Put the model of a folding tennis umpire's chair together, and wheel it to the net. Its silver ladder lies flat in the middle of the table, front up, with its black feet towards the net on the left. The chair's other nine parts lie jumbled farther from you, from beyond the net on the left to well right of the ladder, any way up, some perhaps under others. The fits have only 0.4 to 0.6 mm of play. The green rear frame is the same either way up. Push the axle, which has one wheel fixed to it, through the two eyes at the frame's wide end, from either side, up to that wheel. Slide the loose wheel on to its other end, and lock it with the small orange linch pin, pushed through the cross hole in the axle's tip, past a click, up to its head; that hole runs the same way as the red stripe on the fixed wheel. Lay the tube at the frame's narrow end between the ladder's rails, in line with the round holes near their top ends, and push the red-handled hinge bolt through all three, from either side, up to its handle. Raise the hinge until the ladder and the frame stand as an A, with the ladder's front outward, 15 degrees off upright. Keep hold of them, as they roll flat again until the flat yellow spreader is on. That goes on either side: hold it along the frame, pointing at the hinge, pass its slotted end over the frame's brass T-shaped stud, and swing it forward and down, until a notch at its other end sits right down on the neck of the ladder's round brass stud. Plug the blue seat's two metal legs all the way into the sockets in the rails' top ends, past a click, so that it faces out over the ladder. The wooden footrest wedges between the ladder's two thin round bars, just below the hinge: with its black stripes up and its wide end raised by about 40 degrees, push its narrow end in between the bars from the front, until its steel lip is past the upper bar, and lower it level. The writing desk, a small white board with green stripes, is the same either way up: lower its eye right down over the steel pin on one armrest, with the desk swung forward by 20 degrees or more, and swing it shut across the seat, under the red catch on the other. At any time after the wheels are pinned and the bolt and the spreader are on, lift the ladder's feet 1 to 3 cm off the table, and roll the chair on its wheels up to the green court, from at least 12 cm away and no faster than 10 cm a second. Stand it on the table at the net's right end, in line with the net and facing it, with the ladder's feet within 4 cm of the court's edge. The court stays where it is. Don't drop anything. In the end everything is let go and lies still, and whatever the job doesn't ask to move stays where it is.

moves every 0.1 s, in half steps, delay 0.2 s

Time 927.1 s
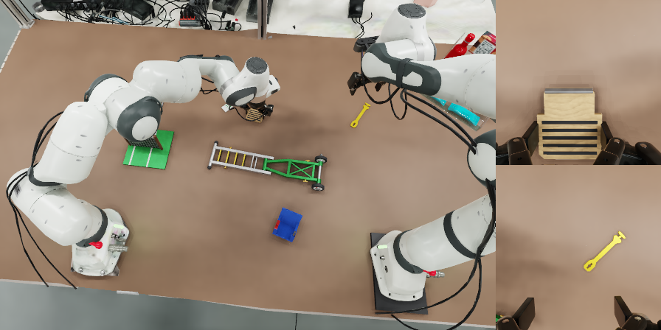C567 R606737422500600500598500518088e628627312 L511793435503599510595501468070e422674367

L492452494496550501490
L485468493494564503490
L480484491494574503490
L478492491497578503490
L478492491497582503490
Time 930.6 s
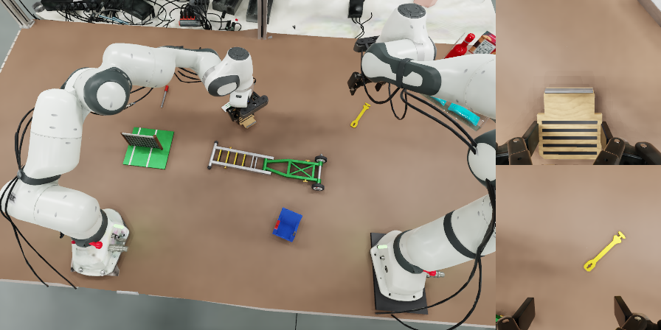C567 R606737423500600500598500518088e628627312 L500792430506599491418499442070e403674380

hold
hold
hold
hold
hold
hold
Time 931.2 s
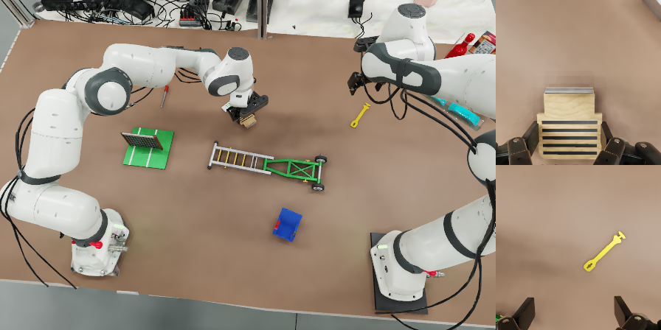C567 R606737423500600500598500518088e628627312 L500792430506599491418500442070e403675381

hold
L499500499500500500520
L499500499500500500520
L499500499500500500520
L499500499500500500513
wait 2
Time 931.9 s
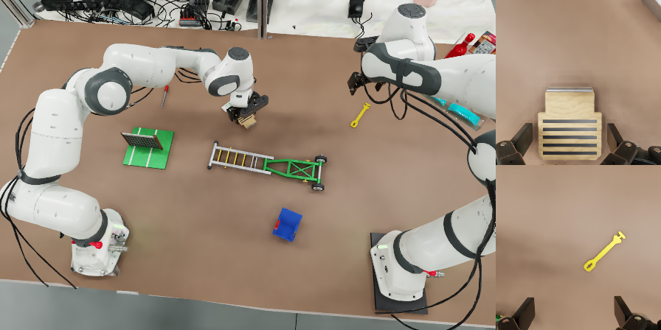C567 R606737423500600500598500518088e628627312 L500792430506599491418500442085e403675381

hold
hold
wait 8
L497472500
L496444504
L483410511500492503500
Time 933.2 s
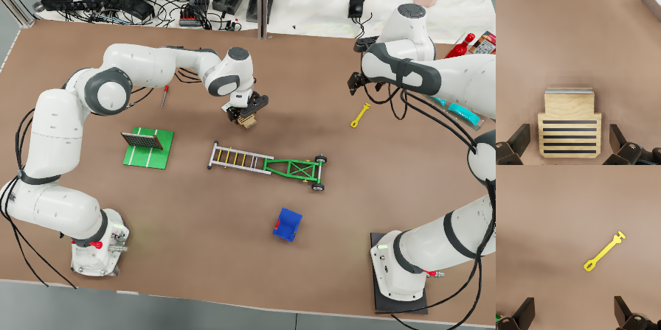C567 R606737422500600500598500518088e628627312 L500792430506599491418500442089e402674380

L466384516500484506500
L435402521500460508500
L408432522498438510500
L388464522497424511500
L378486526496418513500
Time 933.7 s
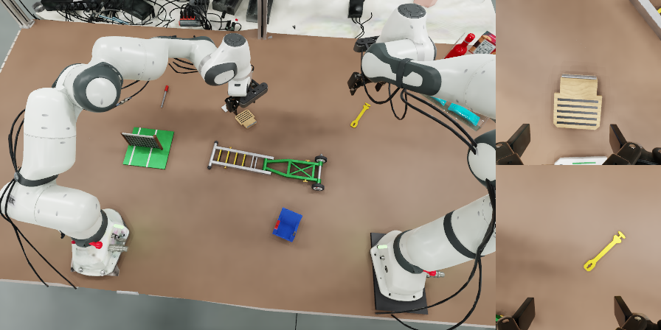C567 R606737422500600500598500518088e628627312 L498779435508599493424502435089e398668379

L381492529498414510500
L385490531500412508500
L389486529501410507500
L389482529501410507500
L391480531503410506500
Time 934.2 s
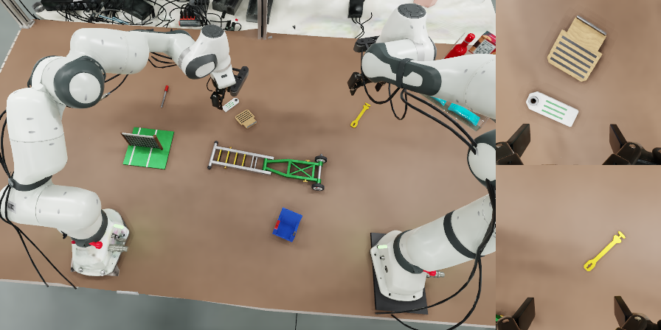C567 R606737422500600500598500518088e628627312 L478777442506600494464497407089e390659377

L391478531503410506500
L392478532504410504500
L393480531503410503500
L396480531504410501500
L398480532504410501500
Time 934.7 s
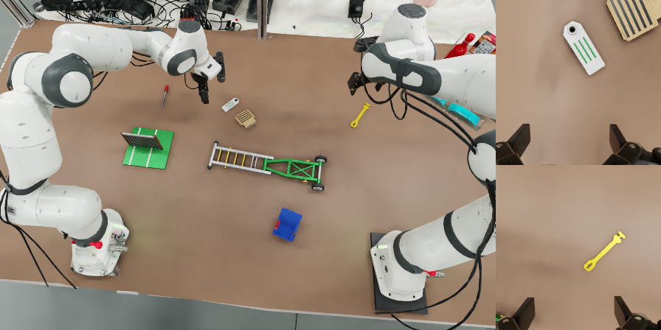C567 R606737422500600500598500518088e628627312 L457777450504600498517497401089e385653373

L398480532503410500500
L400478532504410499500
L402478534504410499500
L402478534506410497500
L403478535506410497500
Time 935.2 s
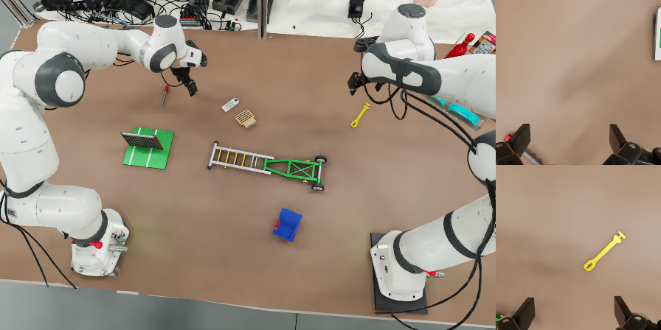C567 R606737422500600500598500518088e628627312 L437776458502600501565500424089e382649370

L405480537504410496500
L415500535506418494500
L426520533506424494500
L456520520504448496500
L484512512501468496500
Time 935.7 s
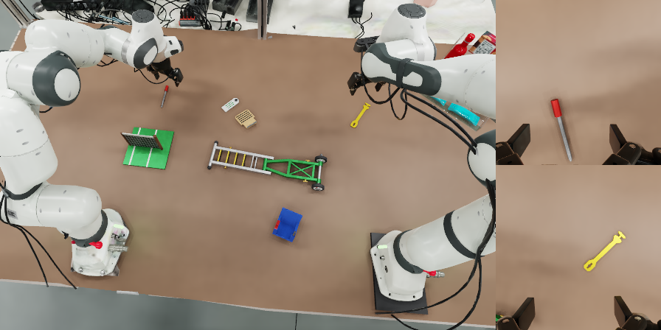C567 R606737422500600500598500518088e628627312 L419776465500600505593501463089e379647369

L507504507501482496500
L515496507501488496500
L517496509501492496500
L517496509501492496500
L513496507503494497500
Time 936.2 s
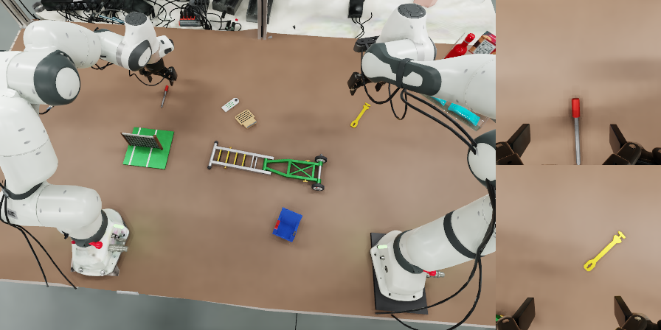C567 R606737422500600500598500518088e628627312 L412779466500600505598501482089e378647369

L506496509
L501496507
L499496504
L499496504
L499498504
